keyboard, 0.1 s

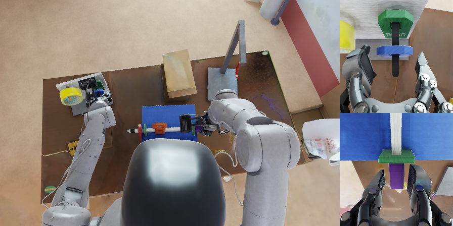R 145 1052 331, -23 97 -1, -5 0 100, 39. L -306 1091 496, -25 67 70, 94 0 33, 71. Camera 1224, 1 93 35, 100 -1 0

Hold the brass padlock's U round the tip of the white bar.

R> d5 r19 s4 e1 L> d3 r13 s19 e1
